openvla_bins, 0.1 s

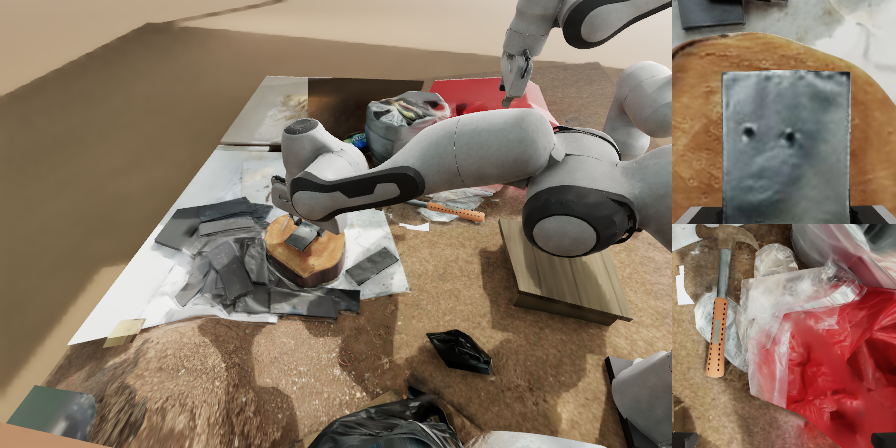R 441 -339 934, -2 69 72, 23 -70 67, 78. L -66 7 898, 1 70 71, 85 38 -38, 57. Camera 749, 1 -70 -71

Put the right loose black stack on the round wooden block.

128 128 128 128 128 128 255 127 130 131 128 128 128 170
